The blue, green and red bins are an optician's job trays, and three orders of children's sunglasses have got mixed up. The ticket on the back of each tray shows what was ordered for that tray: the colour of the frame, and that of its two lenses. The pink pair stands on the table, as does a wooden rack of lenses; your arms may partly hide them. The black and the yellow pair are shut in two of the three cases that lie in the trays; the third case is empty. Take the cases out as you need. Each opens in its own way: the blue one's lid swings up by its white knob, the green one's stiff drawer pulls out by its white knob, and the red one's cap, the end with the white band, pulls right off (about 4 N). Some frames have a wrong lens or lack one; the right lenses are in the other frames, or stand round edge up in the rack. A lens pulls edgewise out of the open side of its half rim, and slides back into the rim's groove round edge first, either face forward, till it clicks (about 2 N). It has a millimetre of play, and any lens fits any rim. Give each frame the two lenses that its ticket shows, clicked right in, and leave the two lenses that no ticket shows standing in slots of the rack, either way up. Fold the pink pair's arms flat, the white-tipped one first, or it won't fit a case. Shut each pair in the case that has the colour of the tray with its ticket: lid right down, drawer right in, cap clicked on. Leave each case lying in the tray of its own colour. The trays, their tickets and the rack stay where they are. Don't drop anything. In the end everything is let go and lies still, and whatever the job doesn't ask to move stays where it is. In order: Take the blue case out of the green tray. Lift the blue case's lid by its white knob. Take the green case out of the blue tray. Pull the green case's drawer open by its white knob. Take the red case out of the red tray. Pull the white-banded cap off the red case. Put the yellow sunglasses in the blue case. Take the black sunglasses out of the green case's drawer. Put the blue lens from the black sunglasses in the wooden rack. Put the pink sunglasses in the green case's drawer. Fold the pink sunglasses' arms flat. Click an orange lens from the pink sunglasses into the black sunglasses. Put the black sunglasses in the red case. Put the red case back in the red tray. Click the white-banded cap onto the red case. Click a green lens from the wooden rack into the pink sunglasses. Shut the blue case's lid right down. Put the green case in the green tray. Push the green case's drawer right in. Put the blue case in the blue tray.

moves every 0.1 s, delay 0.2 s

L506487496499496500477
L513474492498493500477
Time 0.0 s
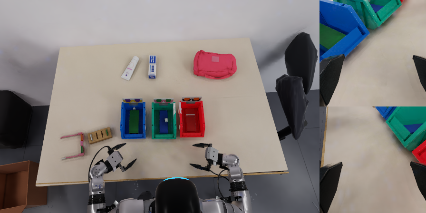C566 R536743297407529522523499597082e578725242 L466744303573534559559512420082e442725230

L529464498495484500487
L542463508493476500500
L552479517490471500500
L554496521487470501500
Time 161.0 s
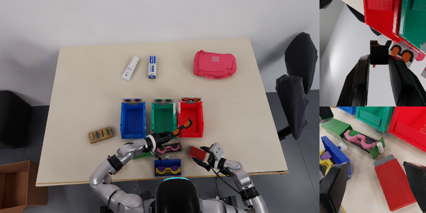C566 R542741298424549543559524577065e587708238 L514729318586531541448545573021e442714269

R520517499502481472500
R517514500501486478500
R515510500501490484500
R511506501500496492500
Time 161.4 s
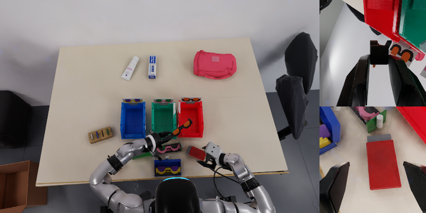C566 R546746298432568529545507589065e589703244 L514729318586531542448545573021e442714269

R509501503501500495500
R507498504
R506497504
R506496504
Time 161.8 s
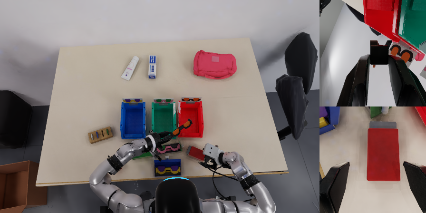C566 R548749297437574524538503592065e589702246 L514729318585531542448545573021e442714269

R506496504
R504497504
R503498503
R502499502
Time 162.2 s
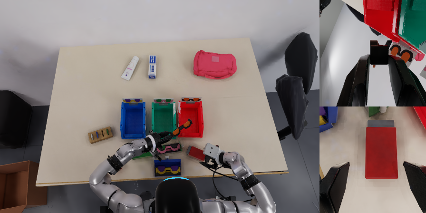C566 R549748297438575525539502592065e589701246 L514729318585531542448545573021e442714269

hold
hold
hold
hold
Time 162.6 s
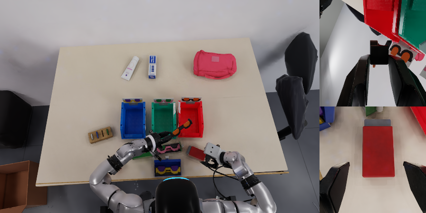C566 R549748298439575526540501592065e589702246 L514729318585531542448545573021e442714269

R495508504500500501491
R490516507500500501491
R492516505500500500495
R494518501
R493515502
R492514503
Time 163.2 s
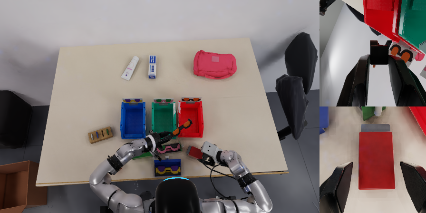C566 R546752300438574526541502591057e587706248 L514729318585531542448545573021e442714269

R495511502
R496510501
R495508501
R494508501
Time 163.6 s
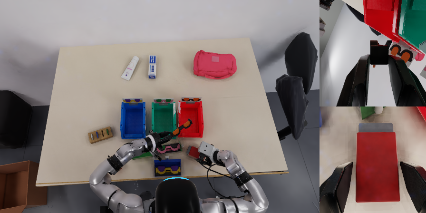C566 R544756301438574526541502591057e586709250 L514729318585531542448545573021e442714269

R494508502
R494508502
R495507501
R497504500500499499460
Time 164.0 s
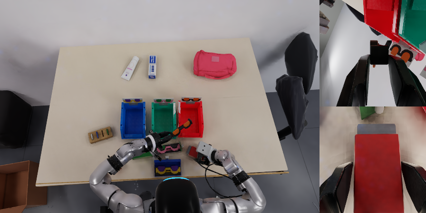C566 R543758302438574526541502591057e585711251 L514729318586531542448545573021e442714269

R498502500500499499460
R498501500500499499460
R498501499500499500460
R498501499500499500460
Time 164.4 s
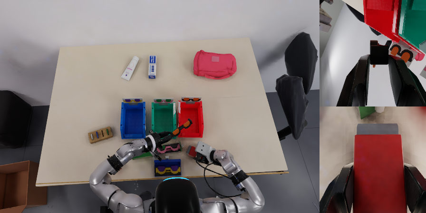C566 R542759302439575526541502591045e585712251 L514729318586531542448545573021e442714269

hold
hold
hold
hold
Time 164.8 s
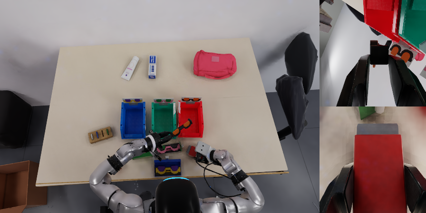C566 R542759302438574526540501591045e585712252 L514729318586531542448545573021e442713268

R499493499 L491498490497501499490
R500486499 L482497481494501499490
R496475501504496500490 L471494469490501498490
R489465504510493501490 L468490461487502496490
R481465506517487502490 L465489457486502496490
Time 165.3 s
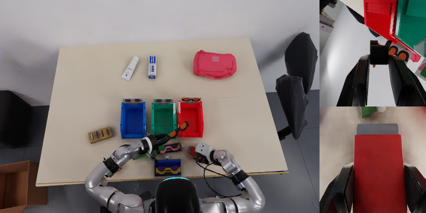C566 R542756302440576525539500592045e585710252 L507729313585534540448550569021e437708263

R476468507521483502490 L466486457486502495490
R474470508525480502490 L467485458487502494490
R476471508526480501490 L467484460488502493490
R475471507526480501490 L476485471492502493490
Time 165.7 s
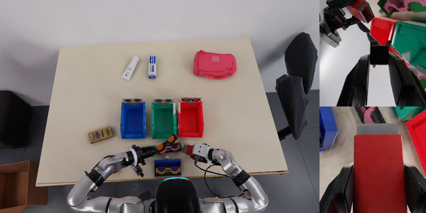C566 R535746303433568529522482596045e586708252 L492728296586540532449564558021e431692251

R474472507526479500490 L484486482496501494490
R474472506526479500490 L491492492498499494490
R475474504525479500490 L493501495497498498490
R481480503520484501490 L496503499498498499490
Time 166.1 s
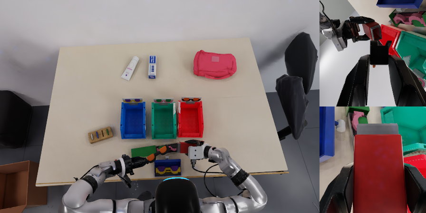C566 R527738305426559531503456590045e586708254 L486723288589537527454570555021e435673248

R487485503514489500490 L496504499e496505495
R494491502508494500490 L496504499e496505495
R497495502504497500490 L496508497496499501490
R499497501 L496509497496499502490
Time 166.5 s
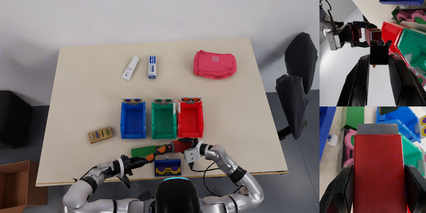C566 R521732306420552529488438577045e584710256 L486721288590534528456570556021e435672247

R500497501 L498503500
R500497501
R500496502
R500497502
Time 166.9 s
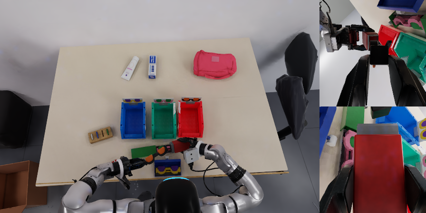C566 R520732306419552528486437576045e584710257 L485723287589536527455572553021e435673247

R500498501
R501499501
hold
hold
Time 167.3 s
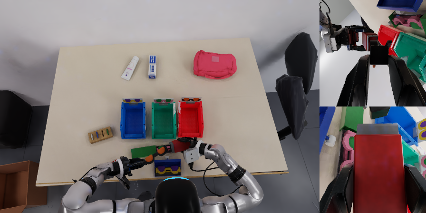C566 R520731307419552529486436576045e584710257 L485723288589537527454572552021e435673247

hold
hold
L503500499500499499490
L506499499
L509498499501498498490
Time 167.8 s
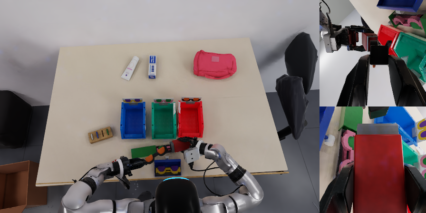C566 R521731307419551529486436575045e584710257 L485723288589537527454572552021e435673247

L510498499
L507498500
L503498500
L502498501
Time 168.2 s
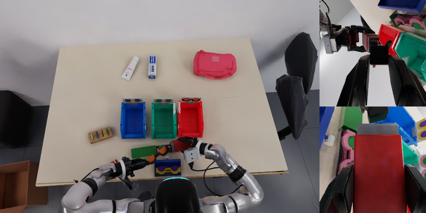C566 R521731307419551529486436575045e584710257 L487724287589536529454572552021e434673247

L502498501
L502498501
L501498500
L501498500
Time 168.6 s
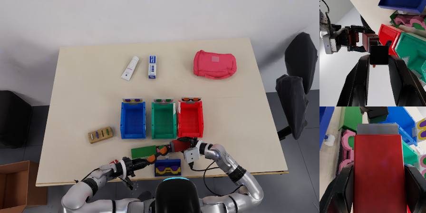C566 R521731307419551529486436575045e584710257 L487723287589536529454572552021e434674247

hold
hold
hold
L502500501
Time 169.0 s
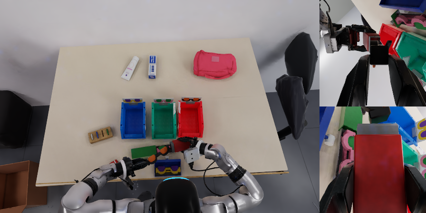C566 R521731307419551529486436575045e584710257 L488723287589535529454572552021e434674247

L504501502501500500490
L506502503
L506503502501501499490
L504502501
L502501500
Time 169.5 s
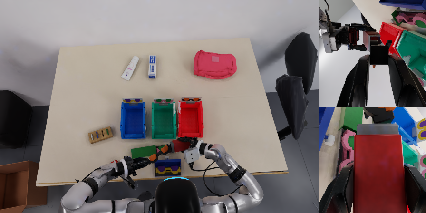C566 R521731307419551529486436575045e584710257 L489723289589534530454572552021e433675247

L502498497
L502496495
L505497496
L507499498
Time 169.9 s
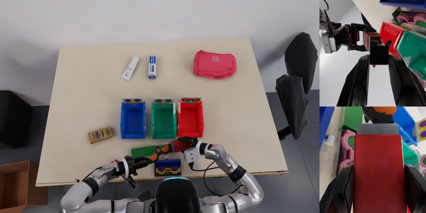C566 R521731307419551529486436575045e584710257 L490723289589535530454571553021e433677247

L506501500500503496490
L503503501501505495490
L500504502502507494490
L499504502502507495490
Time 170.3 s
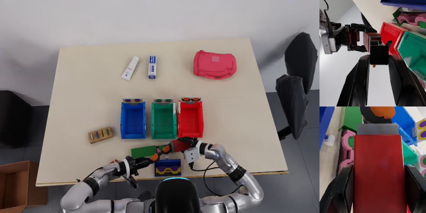C566 R521731307419551529486436575045e584710257 L491724289589533530455572553021e432679247

L498504502502507495490
L498504502501507495490
L499505502501507495490
L499505502501506495490
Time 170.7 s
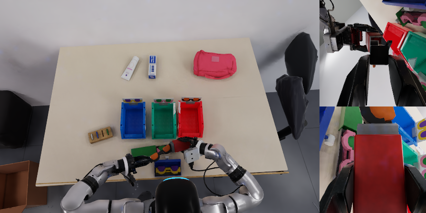C566 R521731307419551529486436575045e584710257 L490726291594526524465574557021e430688247

L499505501501506495490
L498505501501506495490
L498505501501506495490
L499505501500505495490
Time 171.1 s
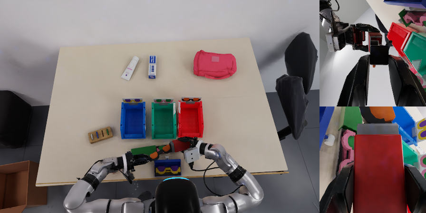C566 R521731307419551529486436575045e584710257 L490727292596520520472575560021e430694248

L499503500500504497490
hold
hold
hold
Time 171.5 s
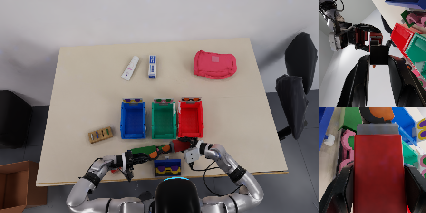C566 R521731307419551529486436575045e584710257 L489728293598515515479576562021e430699250

hold
hold
hold
L503500500
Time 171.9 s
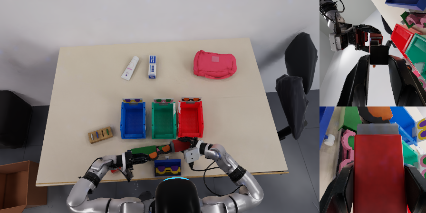C566 R521731307419551529486436575045e584710257 L489729292598515515479576562021e430699250

L505500500
L505501499
L505502498500502501490
L503499500499505504490
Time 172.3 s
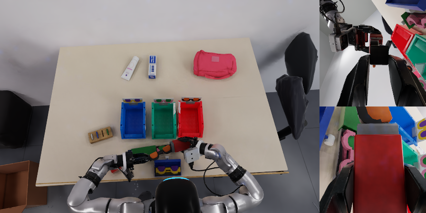C566 R521731307419551529486436575045e584710257 L490729293598515514479576562021e430700251

L502497503498507506490
L500496503496508507490
L499496504496508506490
L501498502496506504490
